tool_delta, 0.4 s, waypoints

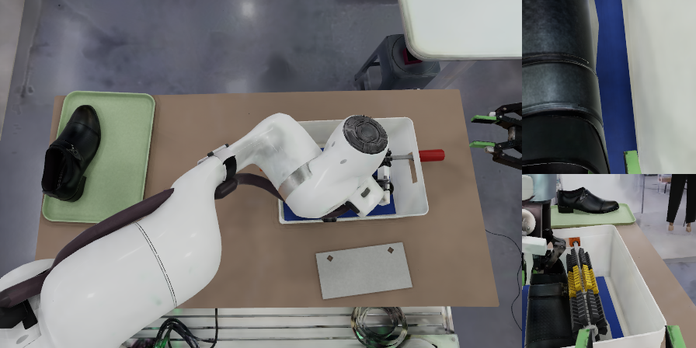R 457 623 241, -97 19 17, 15 -8 98, 50. L 145 765 110, -3 99 -15, 3 -15 -99, 13. Camera 847, 0 97 23, 100 0 0

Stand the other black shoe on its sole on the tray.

R500500500500501501499 L500500500500500500487
